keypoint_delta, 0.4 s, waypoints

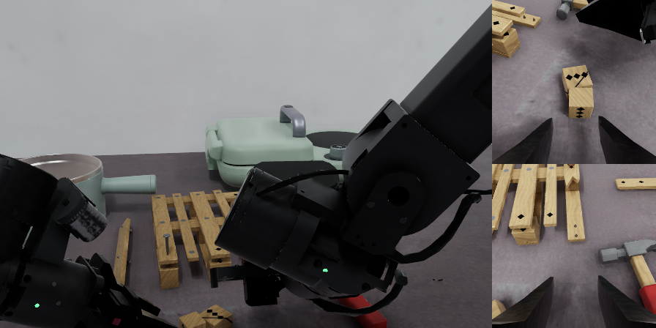R 43 266 448, -15 57 81, 98 1 18, 36. L -86 281 387, 70 56 43, 55 -5 -83, 36. Camera 315, 0 30 95, 100 0 0

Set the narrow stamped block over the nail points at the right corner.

R501501500503499500494499499 L497507500510489494510483506
